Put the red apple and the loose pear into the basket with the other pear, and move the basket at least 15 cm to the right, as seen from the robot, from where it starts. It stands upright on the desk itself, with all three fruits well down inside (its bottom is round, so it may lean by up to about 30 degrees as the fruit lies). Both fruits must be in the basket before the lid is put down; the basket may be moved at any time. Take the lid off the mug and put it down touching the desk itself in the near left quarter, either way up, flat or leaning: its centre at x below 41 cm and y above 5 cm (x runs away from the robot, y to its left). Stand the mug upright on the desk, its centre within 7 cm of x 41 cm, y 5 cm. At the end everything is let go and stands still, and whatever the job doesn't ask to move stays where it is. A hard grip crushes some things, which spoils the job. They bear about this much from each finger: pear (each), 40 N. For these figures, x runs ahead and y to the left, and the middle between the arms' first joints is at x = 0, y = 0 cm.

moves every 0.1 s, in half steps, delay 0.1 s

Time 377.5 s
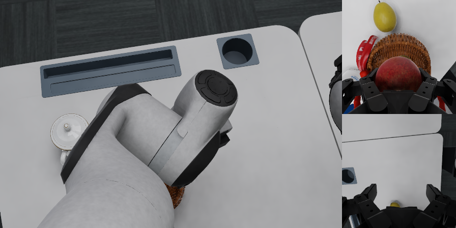C567 R579679327498600503508504400085e590598207 L498721314474596491547505412065e471590233

L512490499497504494490
L512490499497504494490
L510490499
L506490501
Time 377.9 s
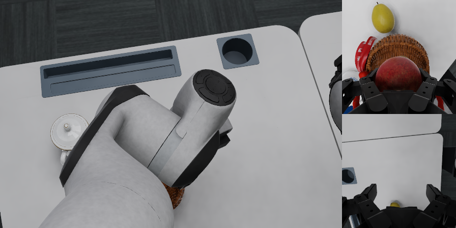C567 R579679327498600503508504400085e590598207 L499721313476597491546503411065e471590232

L502492502
L500494502
hold
L496500500
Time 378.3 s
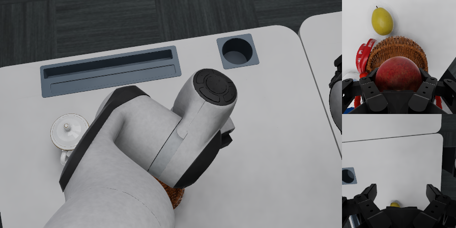C567 R579679327498600503508504400085e590598207 L500719313477597492545503411065e471590231

hold
hold
hold
hold
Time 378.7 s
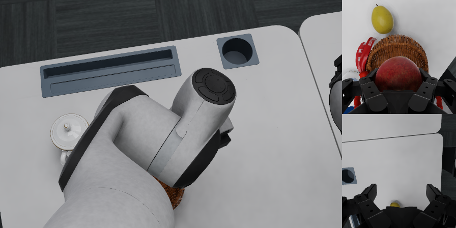C567 R579679327498600503508504400085e590598207 L499719313477597491545503411065e471590231

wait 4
L494524499500500502490
L488548497499502506490
L482572496499502506490
L478592496501502506490
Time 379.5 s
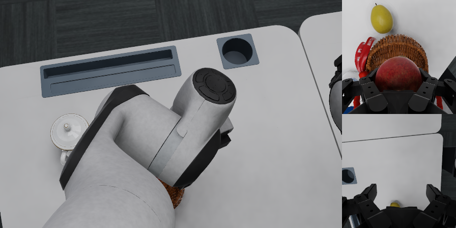C567 R579679327498600503508504400085e590598207 L499721313476597490544502410065e471590233

L478596496
L480594494
L484578495
L488564497
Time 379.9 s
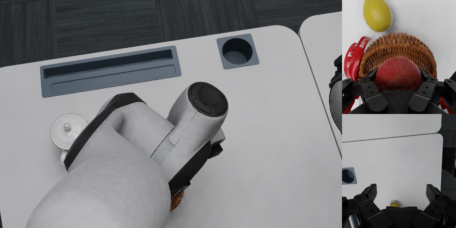C567 R579679327498600503508504400085e590598207 L495732312474596490544502410064e472591242

L492542499
L496526500
L496516500506498501490
L496512502506498501490
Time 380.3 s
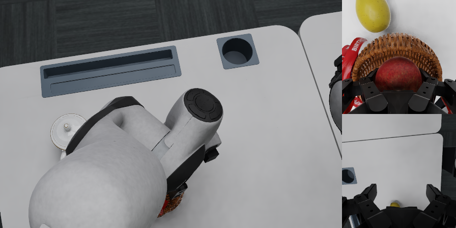C567 R579679327498600503508504400085e590598207 L495737312474596489544501410064e472591247

L496512502506500501514
L496512502506500503513
L496512498504500502513
L498510496502498500508
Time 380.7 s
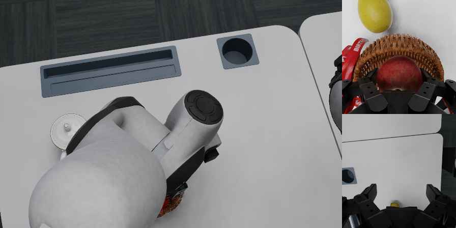C567 R579679327498600503508504400085e590598207 L494738312474596491544503410074e472592247

L500508496
L500506498
L500504498
hold
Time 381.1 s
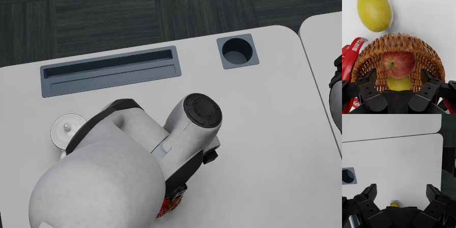C567 R579679327498600503508504400085e590598207 L494739312474596491544504410077e472592248

hold
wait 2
L510474503
L516450505
L527408511
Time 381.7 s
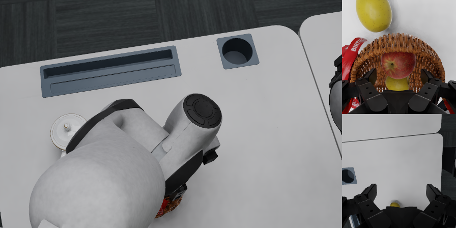C567 R579679327498600503508504400085e590598207 L494739312474596491544504410077e472592247

L535372515
L556376543500498498500
L574396567500494496500
L584464586497484490500
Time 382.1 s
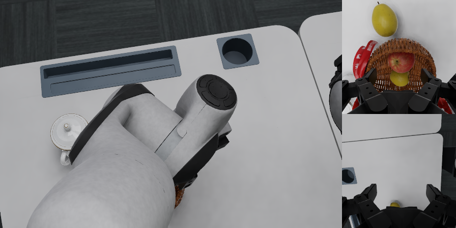C567 R579679327498600503508504400085e590598207 L500726317473596492546506412077e472591242

L589528597493474485500
L575582579489474485500
L556616565487478487500
L532610545489486491500
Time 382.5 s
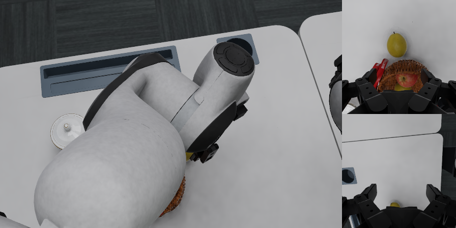C567 R579679327498600503508504400085e590598207 L510725329479597492555505417077e473593252

L515586530492492495500
L508544521
L506510517
L505488514
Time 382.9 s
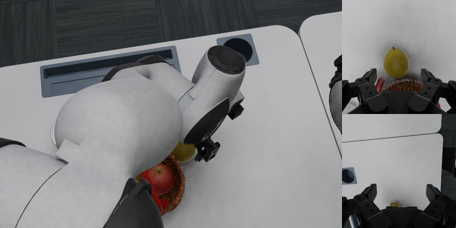C567 R579679327498600503508504400085e590598207 L512741332482597486559499419077e474599268

L505482513
L503482510
L501484506
L498488502
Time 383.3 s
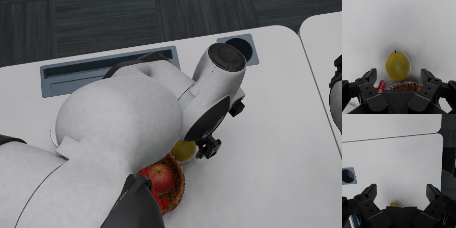C567 R579679327498600503508504400085e590598207 L513740334483598487559500419077e474600269

L496490496
L497494494
L499496494
L498500496
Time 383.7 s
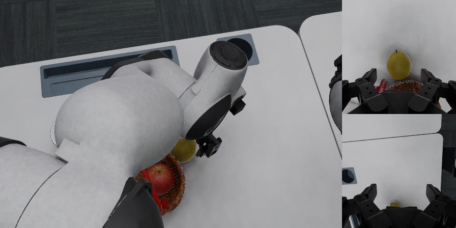C567 R579679327498600503508504400085e590598207 L513739334482598488559500419077e474599268

hold
L496502498
hold
hold
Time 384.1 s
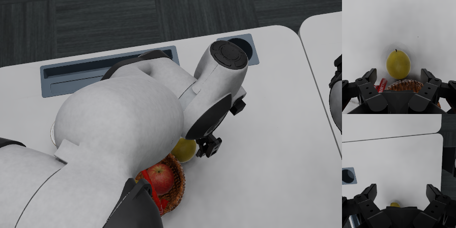C567 R579679327498600503508504400085e590598207 L513738334482598487559500419077e473599268

hold
L500502496
hold
hold
hold
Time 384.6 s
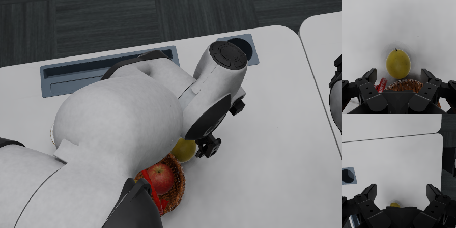C567 R579679327498600503508504400085e590598207 L513739333482598487559500419077e473599268

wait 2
L496528498
L490554495
L486572495
L486582497
L490580499
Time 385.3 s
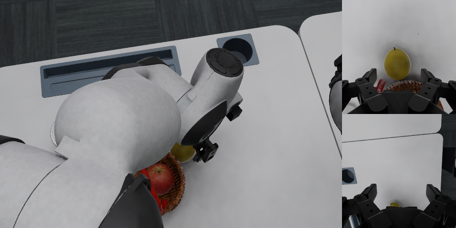C567 R579679327498600503508504400085e590598207 L511743332482598487558500419077e473600270

L496572502
L502550504
L503532506
L505518509
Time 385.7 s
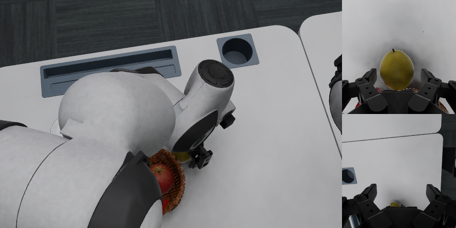C567 R579679327498600503508504400085e590598207 L509751330483598486558498419077e473603275

L505512513
L505512513
L505512513
L507510509502498500460
